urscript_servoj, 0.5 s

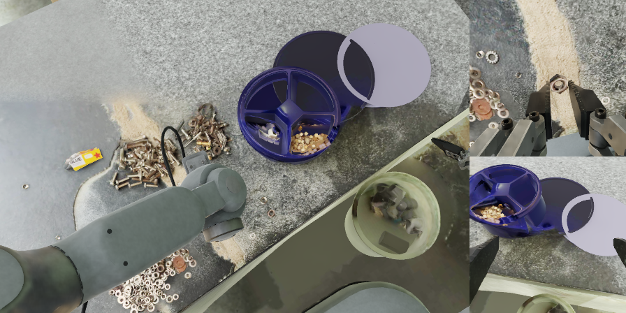R joints -115 79 73 135 18 -31 -41, 295 -331 245, 77 20 -60, 25 -97 0, 100. L joints -25 -63 101 -101 -151 13 -47, 363 100 52, 0 0 -100, -15 -99 0, 16. Camera 217 141 1009, 25 -14 -96, -48 -88 0
servoj([-2.0128, 1.3702, 1.2753, 2.3484, 0.3163, -0.5371, -0.7109]) # right
rq_move(0) # right
servoj([-0.4351, -1.0960, 1.7551, -1.7655, -2.6388, 0.2189, -0.8263]) # left
rq_move(213) # left

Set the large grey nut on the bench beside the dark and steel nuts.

servoj([-0.3139, -1.1868, 1.6346, -1.7475, -2.6432, 0.1507, -0.9417]) # left
rq_move(255) # left
